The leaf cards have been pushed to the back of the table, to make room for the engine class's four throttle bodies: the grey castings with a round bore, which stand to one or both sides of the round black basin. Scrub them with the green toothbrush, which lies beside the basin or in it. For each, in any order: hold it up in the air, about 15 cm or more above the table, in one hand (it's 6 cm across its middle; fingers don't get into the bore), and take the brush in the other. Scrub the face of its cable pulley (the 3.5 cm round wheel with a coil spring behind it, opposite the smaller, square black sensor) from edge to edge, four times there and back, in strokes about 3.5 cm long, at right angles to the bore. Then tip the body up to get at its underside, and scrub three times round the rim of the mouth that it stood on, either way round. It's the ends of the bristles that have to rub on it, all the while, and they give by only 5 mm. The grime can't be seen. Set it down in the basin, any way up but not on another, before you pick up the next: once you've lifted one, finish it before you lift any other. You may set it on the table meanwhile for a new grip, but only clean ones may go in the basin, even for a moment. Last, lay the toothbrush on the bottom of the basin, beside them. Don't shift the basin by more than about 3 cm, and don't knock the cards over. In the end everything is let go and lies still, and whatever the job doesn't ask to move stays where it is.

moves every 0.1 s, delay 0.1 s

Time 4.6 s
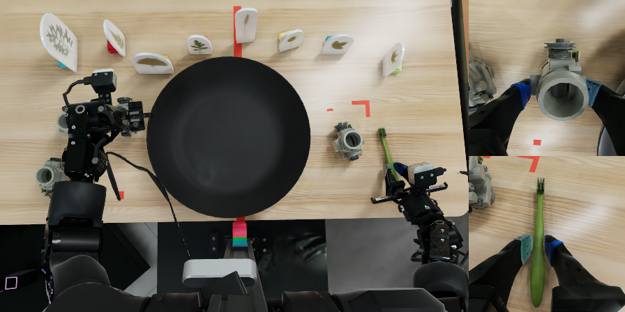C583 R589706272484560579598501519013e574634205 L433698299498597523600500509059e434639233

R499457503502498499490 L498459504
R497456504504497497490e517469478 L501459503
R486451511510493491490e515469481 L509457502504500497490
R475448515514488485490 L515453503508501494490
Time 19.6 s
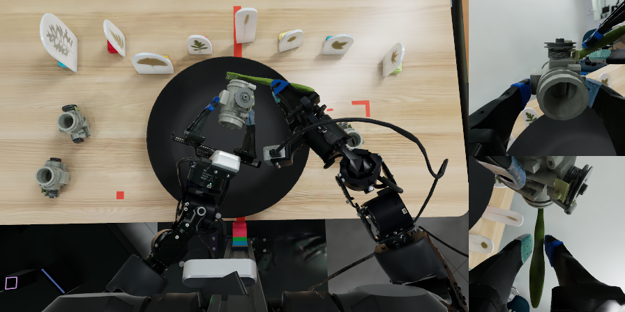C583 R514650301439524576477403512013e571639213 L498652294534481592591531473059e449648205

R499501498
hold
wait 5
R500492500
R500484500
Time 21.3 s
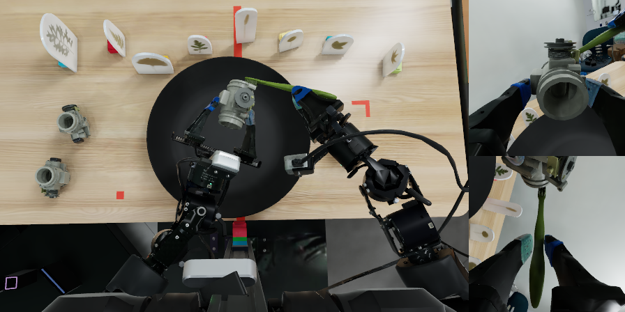C583 R524647298440523577476404510013e575634208 L498652294534481592591531473059e449648205

R492518501
R486515504
R482505506
R480498506
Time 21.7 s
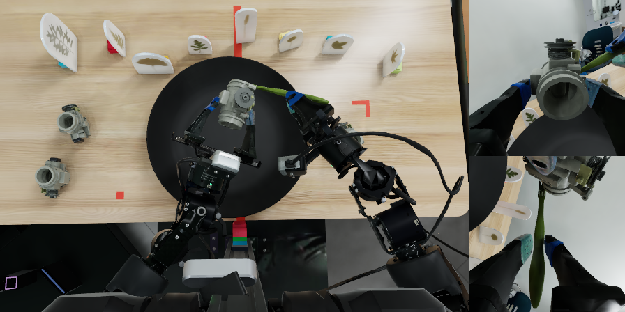C583 R519654298440524576476404512013e573636209 L498652294534481592591531473059e449648205

R483490506
R485483505
R493478504
R498477502
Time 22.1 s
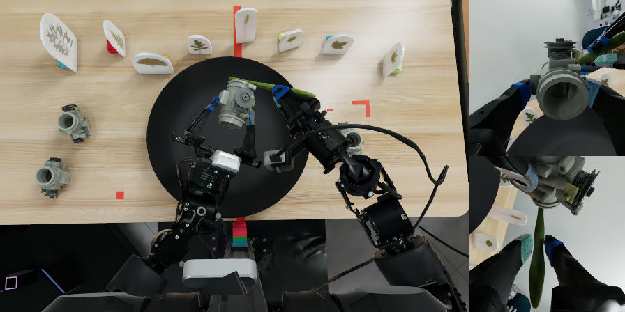C583 R514650300440525576476404512013e571638212 L498652294534481592591531473059e449648205

R506480498
R512483496
R516493494
R518501494e514487491
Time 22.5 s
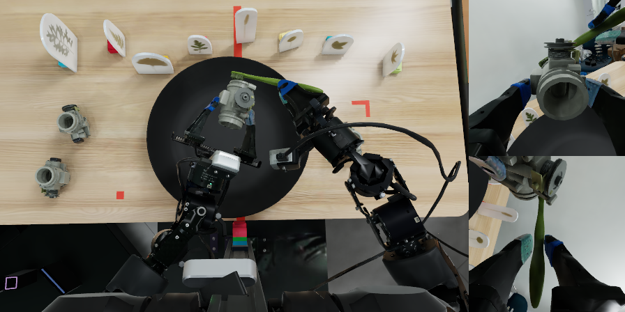C583 R518643299440524576476404511013e574636211 L498652294534481592591531473059e449648205

R515509494e511489492
R513515495
R505520496
R500521498
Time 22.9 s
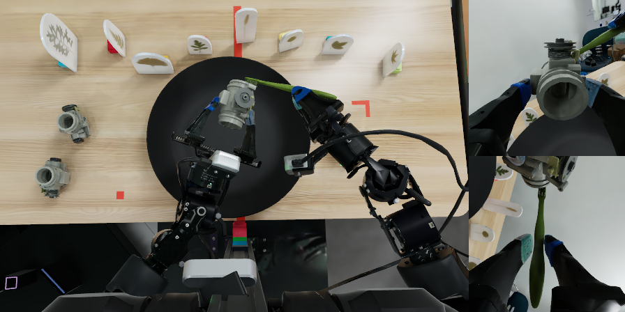C583 R524647298440523577476404510013e576634208 L498652294534481592591531473059e449648205

R492518502
R486515504
R482505506
R480498506
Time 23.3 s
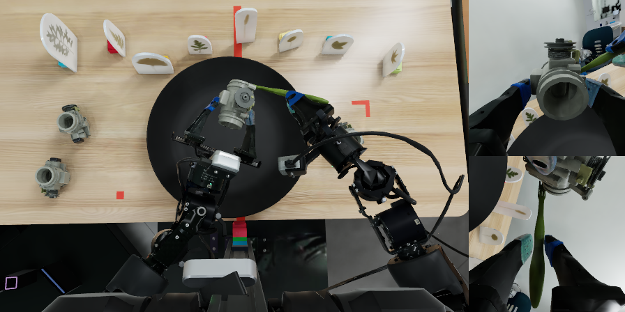C583 R519654298440524576476404512013e574636209 L498652294534481592591531473059e449648205

R483490505
R486483505
R493479504
R498477502
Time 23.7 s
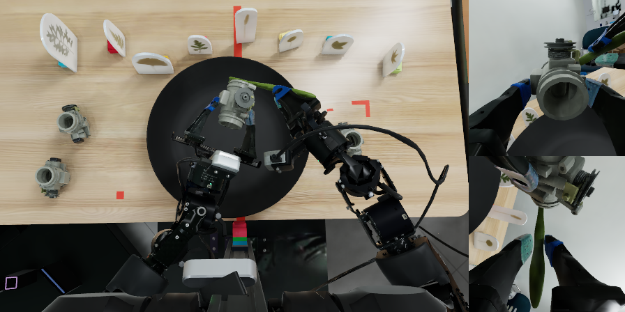C583 R514650300440525576475404512013e572638212 L498652294534481592591531473059e449648205

R506480498
R512482496
R515493494
R517501494
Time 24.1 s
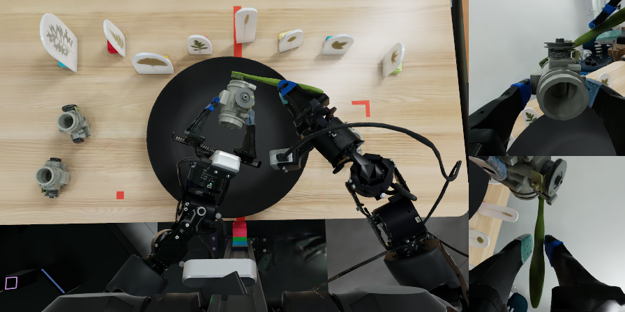C583 R518643299440524576476404511013e574636211 L498652294534481592591531473059e449648205

R515509495
R513515495
R506519496
R500521498
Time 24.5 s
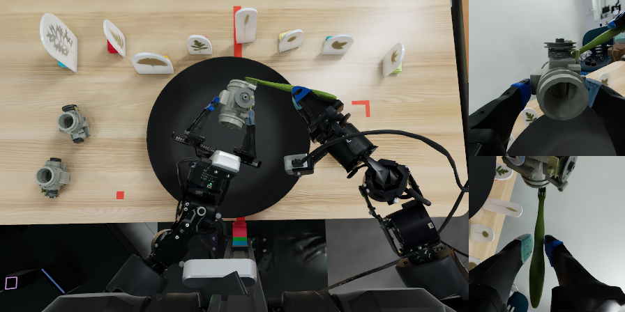C583 R523647298440523576476403510013e576634208 L498652294534481592591531473059e449648205

R492518502
R486515504
R482504506
R480497506
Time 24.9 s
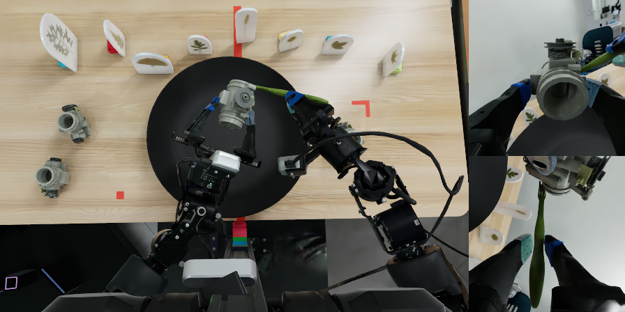C583 R519654298440525576476404512013e573636209 L498652294534481592591531473059e449648205

R483490505
R485484505
R493479504
R498477502e507495507
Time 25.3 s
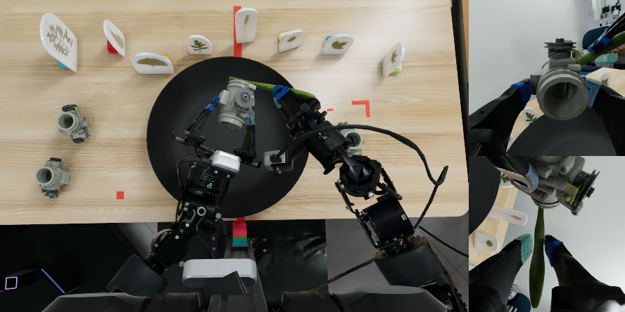C583 R514650300440525576476404512013e572638211 L498652294534481592591531473059e449648205

R506480498e511491501
R511483495
R514492495
R513500495
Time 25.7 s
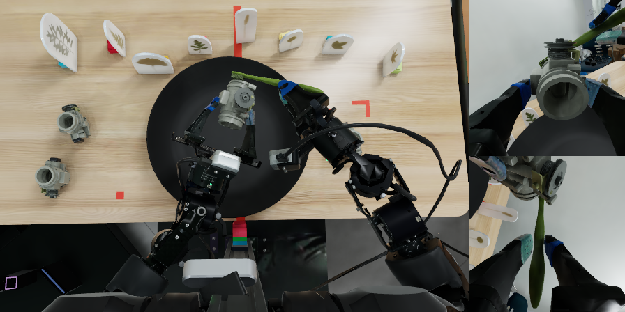C583 R518643299440524576476404511013e575635211 L498652294534481592591531473059e449648205

R511502496
R506502497
R504504498
R504506498
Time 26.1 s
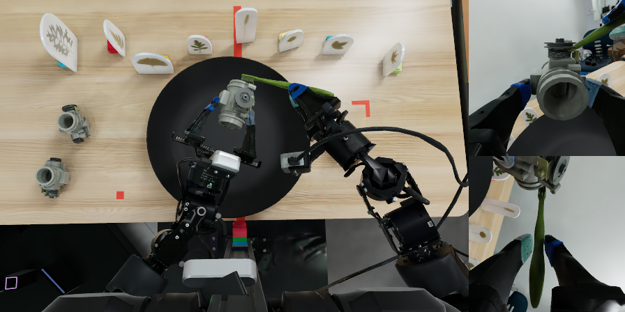C583 R521644298440523576476403511013e576633209 L498652294534481592591531473059e449648205

R504508498
R504508498
R504507498
R503505498
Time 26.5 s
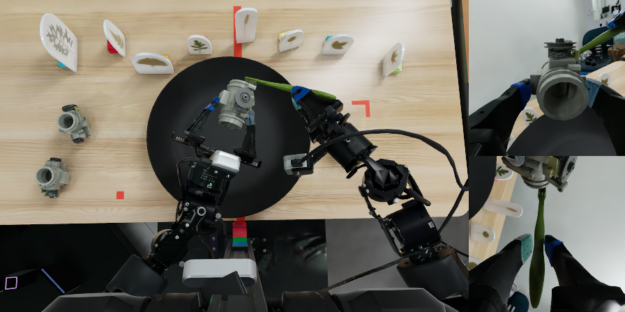C583 R523646297440523576477403511013e577633208 L498652294534481592591531473059e449648205

R502503499
hold
hold
hold
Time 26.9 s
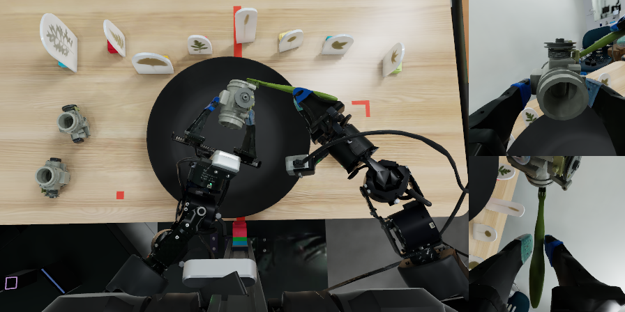C583 R523647297440524576476403511013e577633208 L498652294534481592591531473059e449648205

hold
R501501503 L498512501494499502490
R502501507 L496523503488498504490
R504499513 L495540503480497506490
R505498518 L493550503476496508490
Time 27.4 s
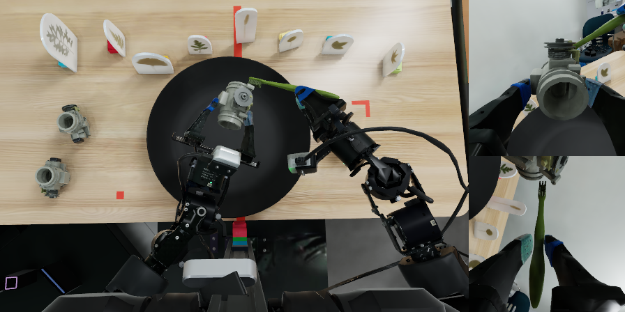C583 R524647300439524576476404511013e577633210 L497661295532498595591530470059e449648205

R507497516502500501490 L494547504473495507490
R507495511503498501490 L496539505472495506490
R508495507504497501490 L498521508476496504490
R510495506505497500490 L499511510478496503490
